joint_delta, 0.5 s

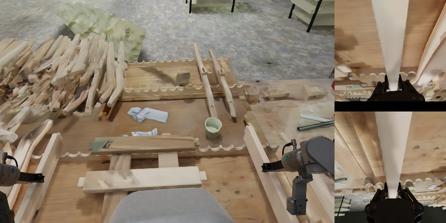R joints 101 88 -92 -119 -36 -53 57, 410 -349 123, 47 3 -88, -1 100 3, 21. L joints -32 107 32 -110 55 -55 -22, 404 443 118, 48 -3 -88, -1 100 -4, 21. Camera -45 20 790, 76 -3 -65, -4 -100 0

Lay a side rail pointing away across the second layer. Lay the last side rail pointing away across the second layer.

R473454494549597655291479 L519458464580334515586479
